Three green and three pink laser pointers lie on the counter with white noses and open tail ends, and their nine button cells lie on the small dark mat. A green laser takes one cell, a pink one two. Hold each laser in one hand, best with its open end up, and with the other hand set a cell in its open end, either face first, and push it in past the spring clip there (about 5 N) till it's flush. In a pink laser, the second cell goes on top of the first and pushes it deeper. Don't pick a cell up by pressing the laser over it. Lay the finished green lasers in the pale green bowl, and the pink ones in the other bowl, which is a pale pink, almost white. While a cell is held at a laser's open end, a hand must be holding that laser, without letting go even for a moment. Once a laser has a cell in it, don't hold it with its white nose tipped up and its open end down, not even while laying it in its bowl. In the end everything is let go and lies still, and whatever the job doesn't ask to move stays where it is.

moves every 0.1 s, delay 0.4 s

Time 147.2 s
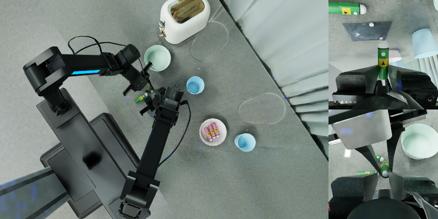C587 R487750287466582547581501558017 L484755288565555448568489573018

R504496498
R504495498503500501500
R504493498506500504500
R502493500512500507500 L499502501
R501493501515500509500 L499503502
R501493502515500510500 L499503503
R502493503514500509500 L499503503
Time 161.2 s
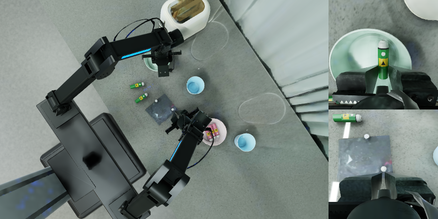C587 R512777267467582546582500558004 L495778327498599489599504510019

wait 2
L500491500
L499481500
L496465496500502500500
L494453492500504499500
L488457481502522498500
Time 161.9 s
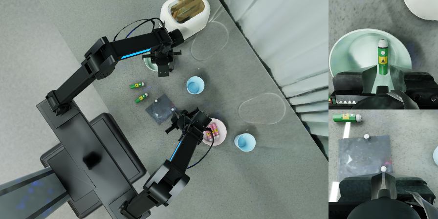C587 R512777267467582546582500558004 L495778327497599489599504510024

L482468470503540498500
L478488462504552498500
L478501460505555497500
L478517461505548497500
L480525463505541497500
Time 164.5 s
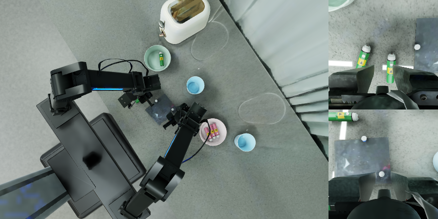C587 R510777272479593530581499559026 L471775287496600501561503421034

R503510493489501494500 L501511500
R502512494495501497500 L500505500
R502508496
R502503498
R502501498
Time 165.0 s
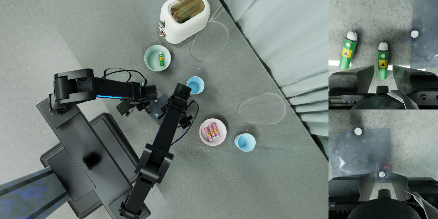C587 R510781272499600501581500558026 L470781283497600501561503421034

R502502498
R502501498
R502501498
R501501498
R501501498
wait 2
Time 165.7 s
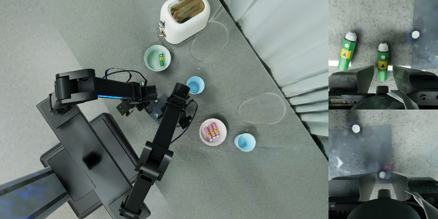C587 R510783271500600500582500558026 L470782283497600501561503421034

hold
hold
R500500500500500500474 L500500500500500500466
R500500500500500500474 L500500500500500500466
R500500500500500500487 L500500500500500500480
R500500500500500500491 L500500500500500500483
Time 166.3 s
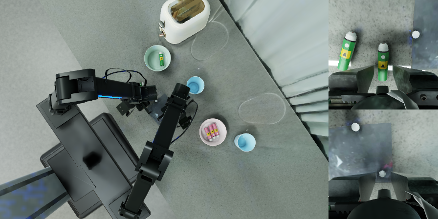C587 R510783271500600499582500558026 L470782283497600501561503421034

R500500500500500500491 L500500500500500500483
R500500500500500500491 L500499500500500500483
L500500500
hold
L501491501
L501482502
L505473505498487497490
L507470507495474495490
R499492500 L510469509487460490490
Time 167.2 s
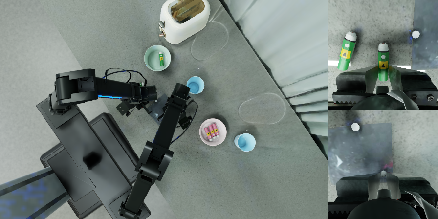C587 R510783271500600499582500558010 L470781283496600501561503421018

R498483500 L512469510481451486490
R493467503506500505491 L515471511475448486490
R488455507513500509491 L517472510470448487490
R479448510521500515491 L519474508465450488490
R472446512525499518491 L520474506461452489490
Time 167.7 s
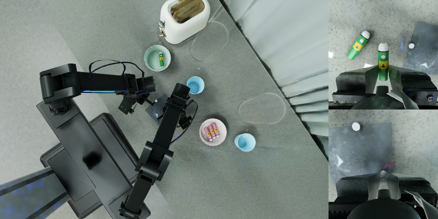C587 R510782270500600499582501557010 L472768287510599490589487456018

R469450516526498518491 L520476502459458491490
R470454519525498517491 L520478499459463492490
R473465521520499513491 L520482495464474491490
R475473523516500511491 L519486492470483491490
R480484521510500506491 L517489491481492491490
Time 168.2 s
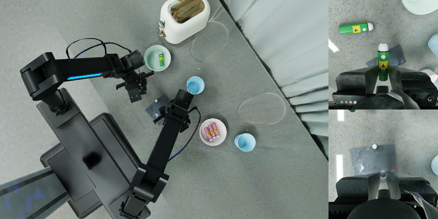C587 R501759273480594528582501557010 L477759292544581462586474543018

R484490518505500503491 L514491491490497491490
R492493511 L510493494496499494490
R497495507 L507494497498500496490
R500496504 L504495499499501497490
R500496504 L503496499500501497490
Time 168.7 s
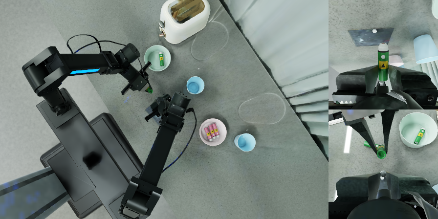C587 R491750281468584545582501557010 L482756288563558448568490572018

R500495504 L503496499
R500495504 L503496500
R500496503 L502496499
R499497502 L502497499
R499498501 L502498500
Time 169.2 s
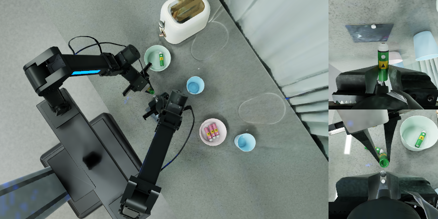C587 R490749282468583545582501557010 L483756288564556448568490573018

R499498501
hold
hold
hold
hold
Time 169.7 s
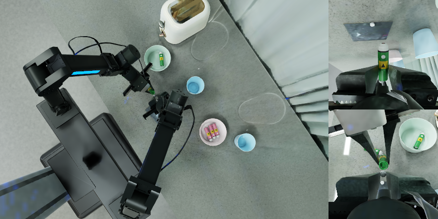C587 R490749283468583546582500557010 L484755287565555447568489572018

R496498504
R493496508
R494500506
R498507500
R501510499
R501511499
R500509500
R499506500
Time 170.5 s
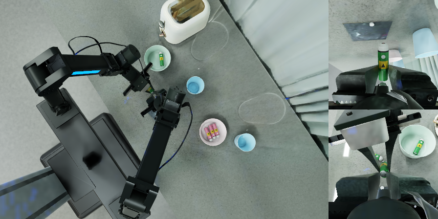C587 R488747285467582547582500558010 L484755287565555448568489572018

R498504501
R498503502
R497503503
R496502503
R495502502
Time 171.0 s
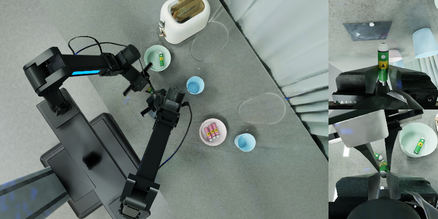C587 R488749286468582547582500557010 L484755287565555448568489572018

R496502501
R496502500
R496502500
R496502500
R496502500
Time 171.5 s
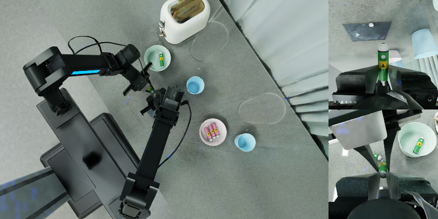C587 R488749286469583546583500556010 L484755288565555448568489573018

R496501500
R497501500
R497501500
R497501500
R497500500
R497500500
R497500500
R497500500
R497500500
R500501498
R502502496
R502501496
R502500496
R502500497
R502500497
R502500497
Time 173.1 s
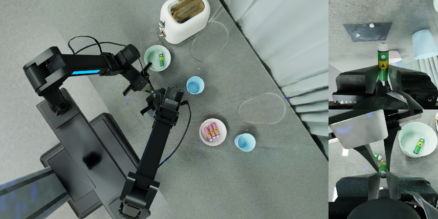C587 R488750286468582547582499557010 L484755288565556448568489573018

R502500497
R502500497
R502501497
R502501498
R502501498
R502501499
R502501499
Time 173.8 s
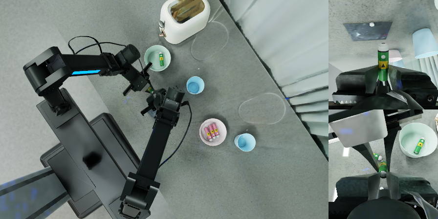C587 R488749286467582547582500557010 L484755287565555447568489572018

R502501499
R501501499
hold
R502501499
R501501500
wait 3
R501500500500500500514
R501500501500500500506
hold
R503500502
R502500501
R502499501
R503497499
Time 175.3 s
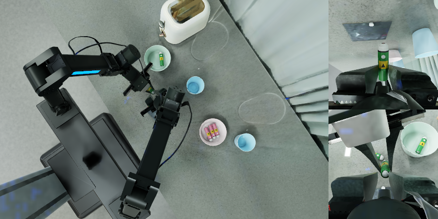C587 R488750286467582546582501558017 L484755288565555448568488572018

R503495498
R503494498504500502500
R503493498507500504500
R501492500512500508500 L498502500
R500490503516500510500 L498503500
R500489506517500509500 L498503500
R500489507516500508500 L498503500
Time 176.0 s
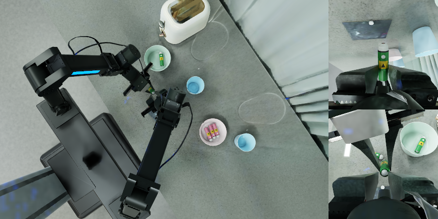C587 R489750284465581547582502557016 L484754287565554447568488572018

R500489506511500505500 L498503500
R501490505506500503500 L498503500
R500491504504500501500 L499502501
R500492503503500501500
R500493503503500501500
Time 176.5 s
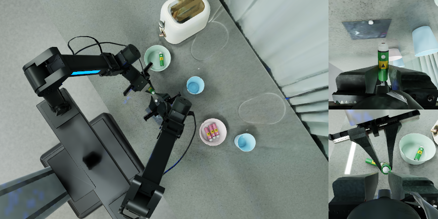C587 R489749284457566561582501557016 L484754287565554447568488572018

R500493503
R500494502
R500497501
hold
hold
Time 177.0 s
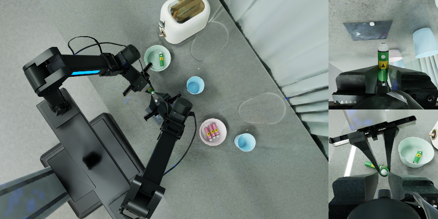C587 R489748285456565562582501557016 L484755287565555447568489572018

hold
hold
R500500500500500500491
R500500500500499500491
hold
hold
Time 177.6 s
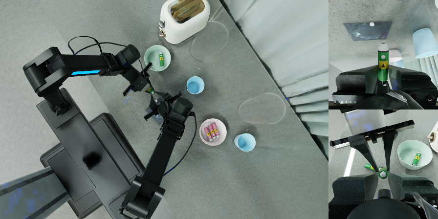C587 R489747285456564563582500557016 L484755287565555447568489572018

hold
hold
R500502501
R499503501
R499504502
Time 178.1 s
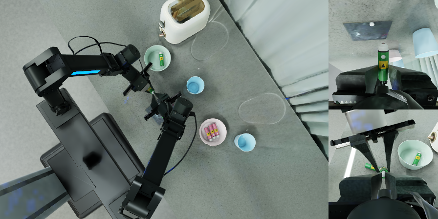C587 R489747285456564563582500557004 L484755287565555447568489572018

R498504503
R497504503
R497504503
R495512505
R492521507
